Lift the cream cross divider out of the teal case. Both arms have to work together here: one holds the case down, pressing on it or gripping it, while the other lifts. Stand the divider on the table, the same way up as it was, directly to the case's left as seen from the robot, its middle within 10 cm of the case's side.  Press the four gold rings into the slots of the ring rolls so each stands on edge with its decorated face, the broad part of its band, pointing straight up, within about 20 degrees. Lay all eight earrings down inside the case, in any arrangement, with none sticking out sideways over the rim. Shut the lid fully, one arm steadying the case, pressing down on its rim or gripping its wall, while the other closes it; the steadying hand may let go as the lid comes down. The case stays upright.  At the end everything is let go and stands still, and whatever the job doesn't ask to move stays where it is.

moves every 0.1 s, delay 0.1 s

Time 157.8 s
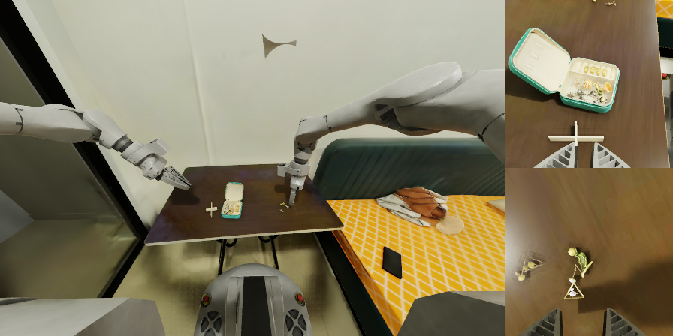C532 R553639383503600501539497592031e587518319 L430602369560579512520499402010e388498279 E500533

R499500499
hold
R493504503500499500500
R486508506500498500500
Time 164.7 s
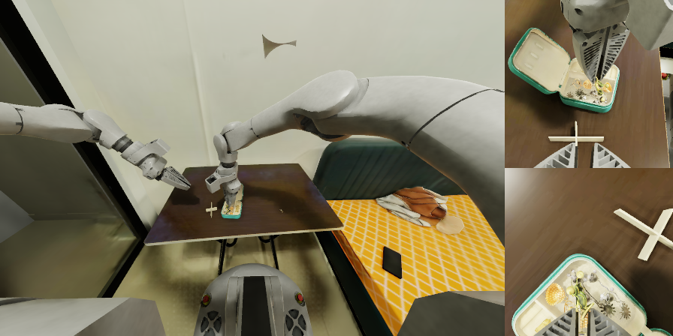C532 R471636372495599512430488571007e544523321 L430602368560579512520499402010e388498279 E500533

R496514499e501519501
R498513497
R499507499
R498502498
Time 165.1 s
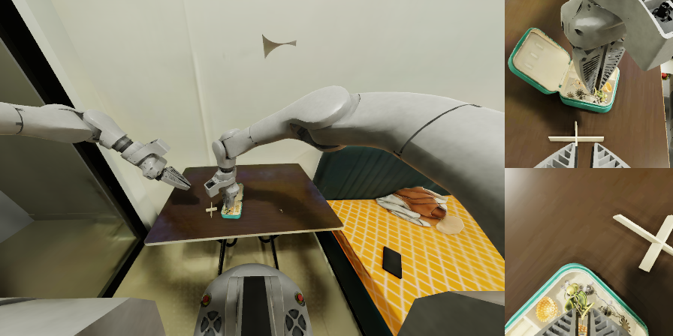C532 R471640372494599512431487571007e543528321 L430602368560579512520499402010e388498279 E500533

R498501497
R498501498
R498501497
R498501497
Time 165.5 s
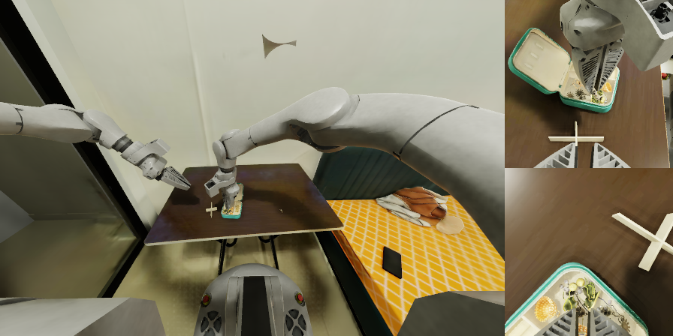C532 R471641372494599512431488571007e543528321 L430602368560579512520499402010e388498279 E500533

R498501498
R498500498
hold
hold
hold
